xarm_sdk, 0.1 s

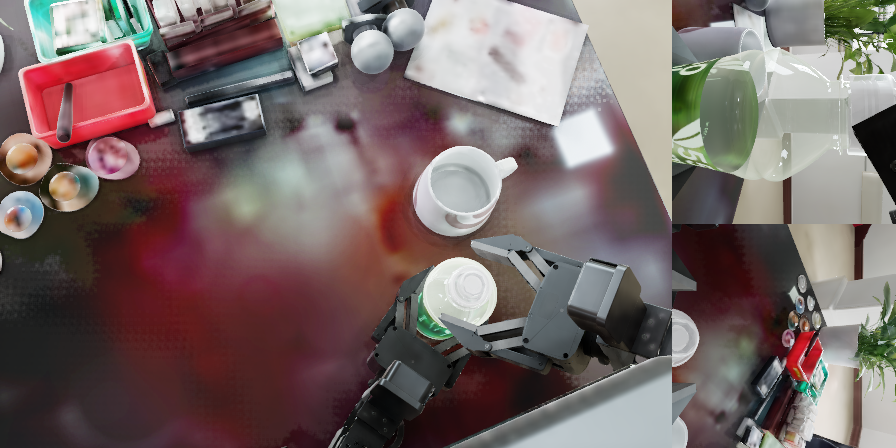R 200 -97 214, 61 61 -50, 70 -71 0, 68. L 205 -111 81, 57 -81 -17, -82 -57 0, 63. Camera 160 47 874, 20 -7 -98, -35 -94 0
right.set_servo_cartesian([200.2, -97.0, 213.8, -179.6, -59.8, 44.4])
right.set_gripper_position(541)
left.set_servo_cartesian([204.6, -110.7, 81.4, -178.9, -80.5, -56.0])
left.set_gripper_position(498)

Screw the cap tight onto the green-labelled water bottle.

right.set_servo_cartesian([201.2, -97.0, 214.8, -179.7, -60.0, 44.6])
right.set_gripper_position(426)
left.set_servo_cartesian([204.7, -110.5, 81.4, -178.6, -80.5, -56.4])
left.set_gripper_position(172)
